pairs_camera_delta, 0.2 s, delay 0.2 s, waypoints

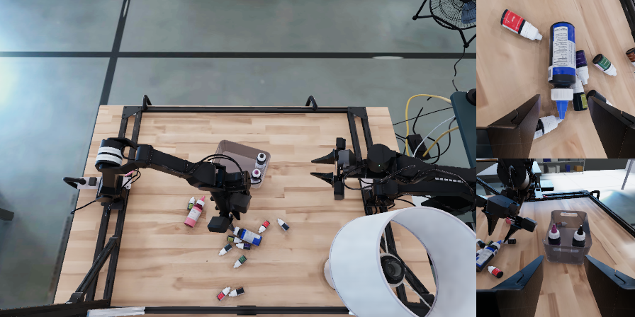R 239 29 884, -93 -2 37, 18 -89 41, 37. L -12 216 947, 32 80 51, -36 60 -72, 45. Camera 1006, 0 -41 -91

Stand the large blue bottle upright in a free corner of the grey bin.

R: position x=+0 y=+0 z=+0 rotation rx=+0.0 ry=+0.7 rz=-0.1 grip=+1 | L: position x=+3 y=+26 z=+20 rotation rx=+0.2 ry=+0.0 rz=+0.0 grip=-31
